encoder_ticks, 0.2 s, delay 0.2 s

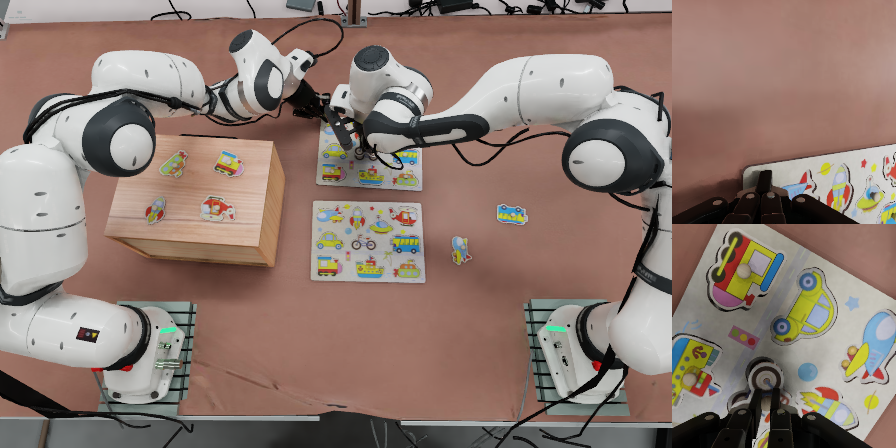R joints 21 52 30 -83 -31 127 -54, 511 -24 35, 0 0 -100, 91 41 0, 12. L joints -11 53 -23 -90 -20 151 -6, 615 88 20, -1 -51 -86, -1 -86 51, 0. Camera -52 39 1041, 31 2 -95, 0 -100 -2
2287,2643,2394,1104,1696,3488,1433,12,1927,2646,1789,1023,1816,3767,1977,0

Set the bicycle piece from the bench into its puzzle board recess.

2290,2646,2391,1094,1691,3500,1448,0,1919,2664,1796,1033,1822,3773,1976,0
